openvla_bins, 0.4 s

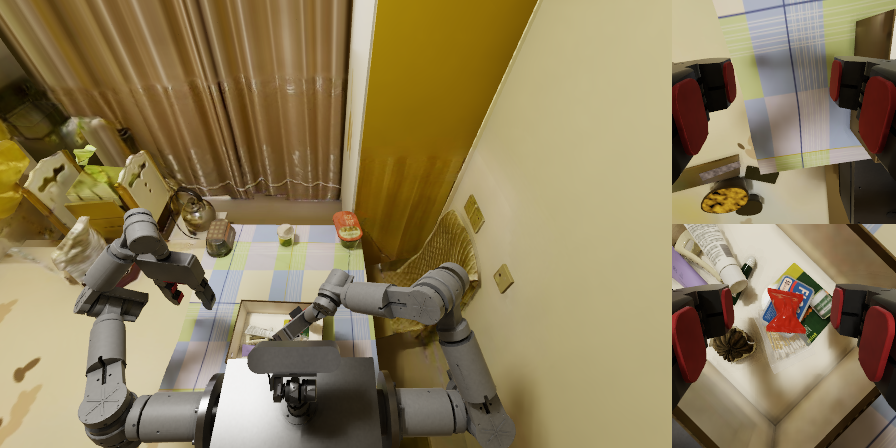R -168 394 1136, -31 41 86, 73 -47 49, 106. L -523 286 1097, -3 67 75, 98 15 -10, 106. Camera 1695, 3 -66 -75

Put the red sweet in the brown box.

139 86 95 128 128 128 255 128 128 128 128 128 128 255
